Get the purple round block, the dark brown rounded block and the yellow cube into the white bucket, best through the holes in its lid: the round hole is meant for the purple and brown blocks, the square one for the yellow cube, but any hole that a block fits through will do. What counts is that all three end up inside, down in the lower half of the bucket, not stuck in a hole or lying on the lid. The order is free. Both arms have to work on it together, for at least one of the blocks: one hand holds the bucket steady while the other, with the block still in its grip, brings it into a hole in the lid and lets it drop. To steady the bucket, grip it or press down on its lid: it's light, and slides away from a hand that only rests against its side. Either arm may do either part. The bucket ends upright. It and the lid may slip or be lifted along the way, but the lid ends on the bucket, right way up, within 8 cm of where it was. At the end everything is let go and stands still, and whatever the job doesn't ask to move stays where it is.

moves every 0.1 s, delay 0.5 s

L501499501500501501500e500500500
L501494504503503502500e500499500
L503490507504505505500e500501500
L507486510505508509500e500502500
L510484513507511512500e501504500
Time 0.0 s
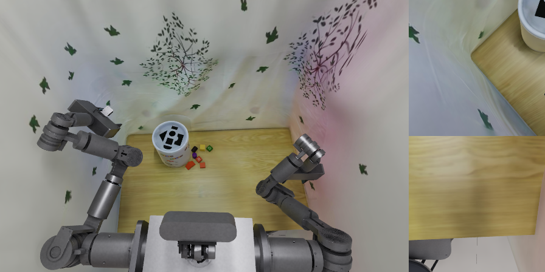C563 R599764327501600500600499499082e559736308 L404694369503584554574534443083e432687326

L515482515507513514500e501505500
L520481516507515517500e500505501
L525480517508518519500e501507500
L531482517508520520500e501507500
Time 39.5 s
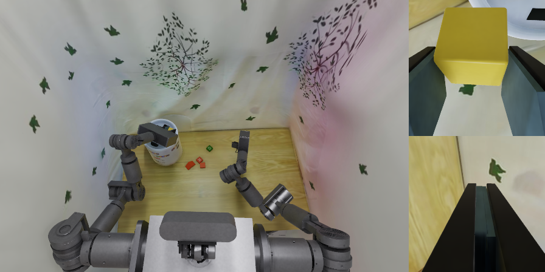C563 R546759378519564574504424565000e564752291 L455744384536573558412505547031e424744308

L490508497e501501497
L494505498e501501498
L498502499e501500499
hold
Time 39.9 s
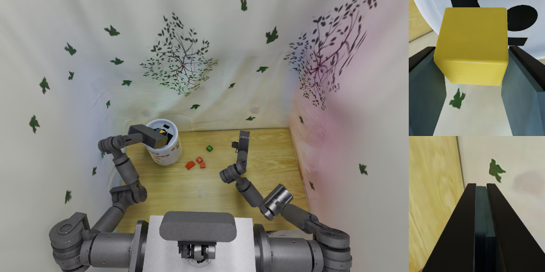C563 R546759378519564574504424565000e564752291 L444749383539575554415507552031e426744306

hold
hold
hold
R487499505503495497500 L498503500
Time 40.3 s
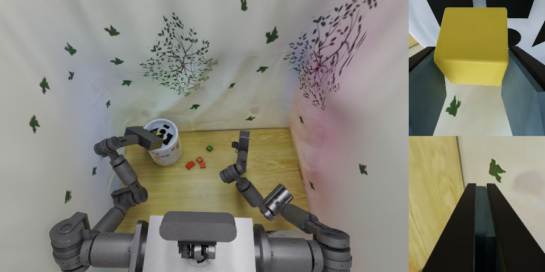C563 R546759378519564574504424565000e564752291 L440751382540575552415508553031e426745305

R474498509506490495500 L497505501
R463498511508486494500 L497505502
R453497514510482494500 L497504502e485506501
R451497511510481495500 L497504502e483507501
R450497509510481496500 L496505502
R449498506509482498500 L497504501
R449498503509482500500 L498503501
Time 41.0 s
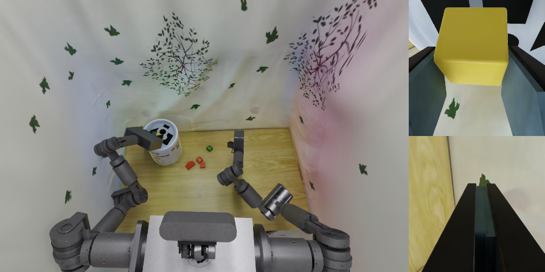C563 R538758381514559580494420560000e565753291 L440753382540575552415508553031e426745305

R449499501507482502500 L498504501
R449500499506482504500 L498504501e489504500
R449499497505483506500 L498503501e488504501
R449500495503483506500 L497503501
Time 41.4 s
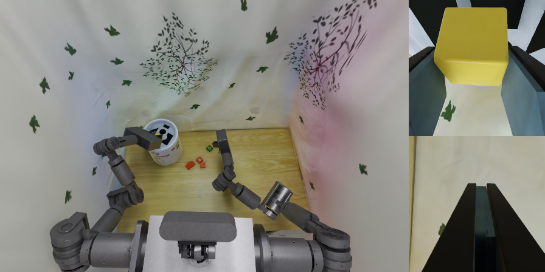C563 R516757387493545589473413542000e567753292 L438754383540575552415508553031e421747305

R451501493502484506500 L498502501
R450500491502484506500 L498502501
R450500489503484504500 L499502501
R451501489504484502500
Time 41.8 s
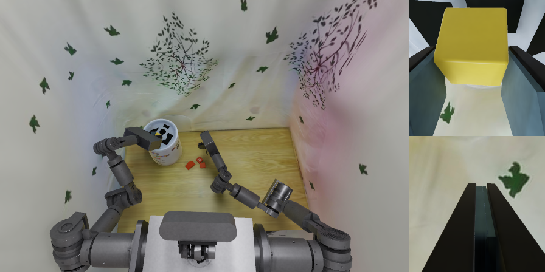C563 R493756387466534588467408523000e568751293 L438756384540575552415508553031e419748305

R465507494502489501500e486486507 L499501500e493502500
R479516501501495499500e484490501 Le492502500
R488514503
R495514504
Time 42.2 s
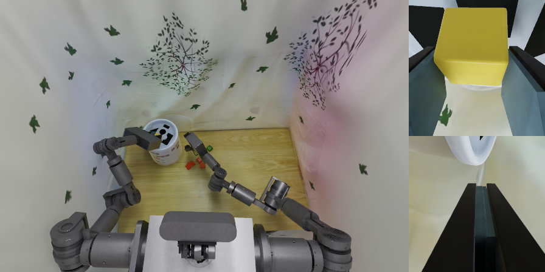C563 R470757385442527577471405511000e564748296 L437757384540575552415508553031e418749305

R498508502
R499502500
hold
hold
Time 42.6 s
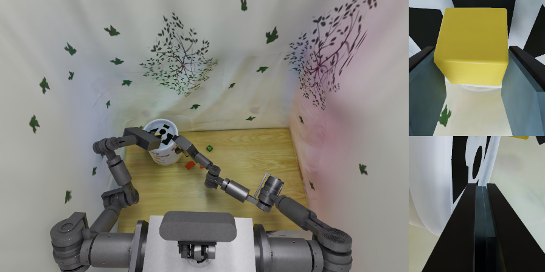C563 R457760383431524569471404503000e558744297 L437757384540575552415508553031e416749305

hold
R500501500
R500502500
R501503500
